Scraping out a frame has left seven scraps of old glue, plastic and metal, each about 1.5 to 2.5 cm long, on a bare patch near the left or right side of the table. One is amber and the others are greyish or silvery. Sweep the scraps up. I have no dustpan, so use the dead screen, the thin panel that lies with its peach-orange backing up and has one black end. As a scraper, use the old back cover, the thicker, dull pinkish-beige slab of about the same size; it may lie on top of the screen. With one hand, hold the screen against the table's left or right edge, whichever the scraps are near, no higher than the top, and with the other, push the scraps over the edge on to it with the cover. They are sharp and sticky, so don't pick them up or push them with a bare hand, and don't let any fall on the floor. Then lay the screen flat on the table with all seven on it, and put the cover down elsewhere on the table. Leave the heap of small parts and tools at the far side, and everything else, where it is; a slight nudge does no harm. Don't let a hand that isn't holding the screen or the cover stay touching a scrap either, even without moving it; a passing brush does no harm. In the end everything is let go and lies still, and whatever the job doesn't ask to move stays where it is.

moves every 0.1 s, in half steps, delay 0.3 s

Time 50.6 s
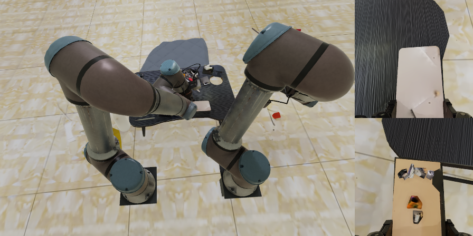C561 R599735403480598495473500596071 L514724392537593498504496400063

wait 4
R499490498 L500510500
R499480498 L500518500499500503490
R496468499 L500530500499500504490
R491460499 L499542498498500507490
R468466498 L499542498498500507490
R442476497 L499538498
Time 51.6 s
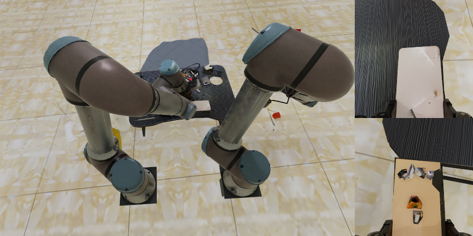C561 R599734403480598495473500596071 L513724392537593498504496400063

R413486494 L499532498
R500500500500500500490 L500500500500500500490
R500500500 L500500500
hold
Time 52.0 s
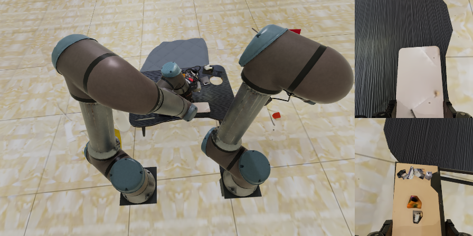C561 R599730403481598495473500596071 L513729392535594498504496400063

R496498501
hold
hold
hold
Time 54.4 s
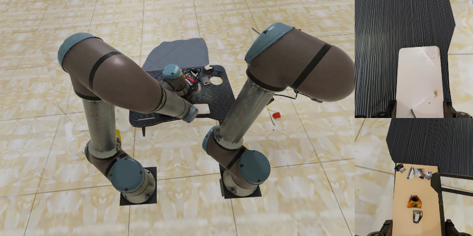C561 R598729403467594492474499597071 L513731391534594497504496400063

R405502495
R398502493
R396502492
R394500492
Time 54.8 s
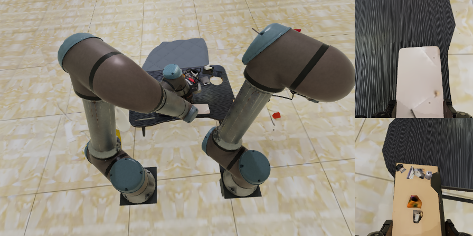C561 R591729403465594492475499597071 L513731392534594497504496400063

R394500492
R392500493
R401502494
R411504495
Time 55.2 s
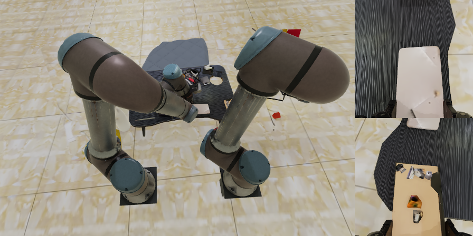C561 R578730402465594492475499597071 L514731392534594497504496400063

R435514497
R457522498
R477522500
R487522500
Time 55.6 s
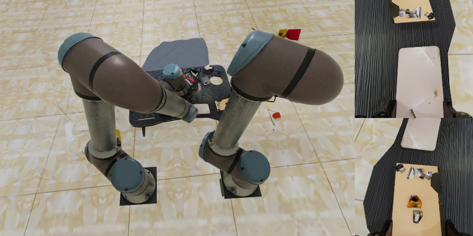C561 R566730401465594492475499597071 L514731392534594497504496400063

R494518500
R498512501
R500508500
R500504500
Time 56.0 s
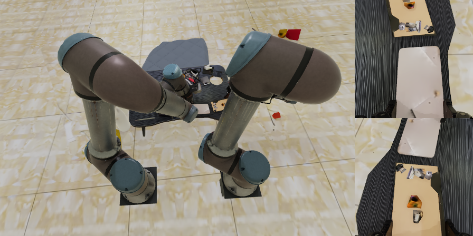C561 R562732401466594492475499597071 L514731392534594497504496400063

hold
hold
hold
R501502502500500500517 L500500500500500500518
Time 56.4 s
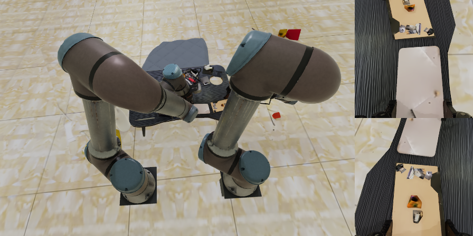C561 R562733401466594493475499597071 L514731392534594497504496400063

R501500502500500500517 L500500500500500500518
R501500502500500500517 L500500500500500500518
R501500502500500500517 L500500500500500500518
R500486500500500500511 L500488500500500500512
R501472502 L500474500
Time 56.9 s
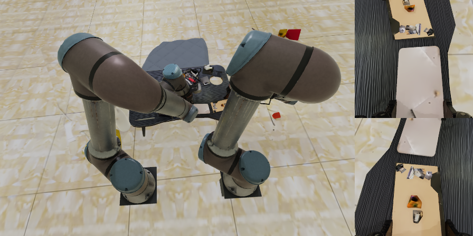C561 R562733401466594493475498597071 L514731392534594497504496400063

R500436500 L500438500
R501402502 L501406502
R501376502 L501378502
R501360502 L500362500
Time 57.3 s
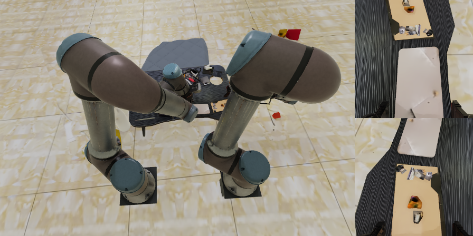C561 R562732401465594492475499597087 L513730391534594497504496400081

R500374500 L500378500
R500394500 L500398500
R499428498 L500430500
R500454500 L500458500
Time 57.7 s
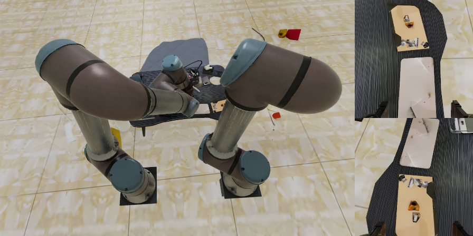C561 R562719401465594492475499597087 L514717392534594497504496400081

R500474500 L500476500
R500486500 L500488500
R500492500 L500494500
R500494500
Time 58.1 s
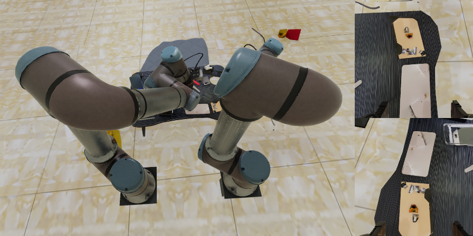C561 R562710401465594492475499597087 L513708392534594497504496400081

hold
hold
hold
hold
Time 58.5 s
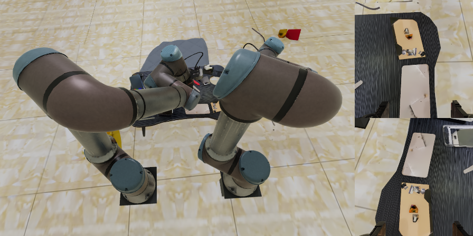C561 R562708401465594492475499597087 L513706392534594497504496400081

hold
hold
hold
hold
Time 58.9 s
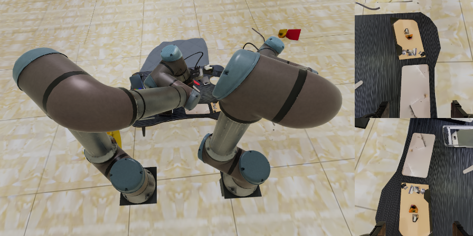C561 R562708401466594493475498597087 L513706392534594497504496400081

hold
hold
hold
hold
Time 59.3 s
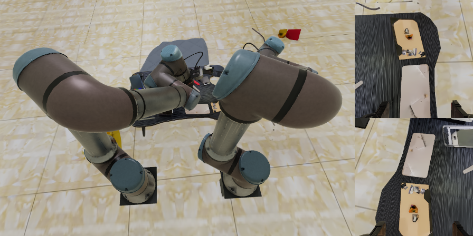C561 R562708401466594493475498597087 L513706392534594497504496400081

hold
hold
hold
hold
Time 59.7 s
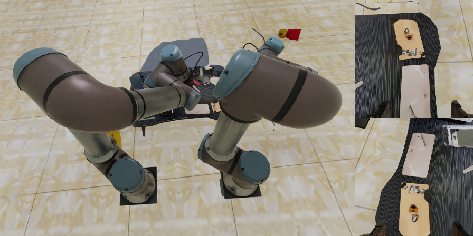C561 R562708401466594493475498597087 L514706392534594497504496400081

done
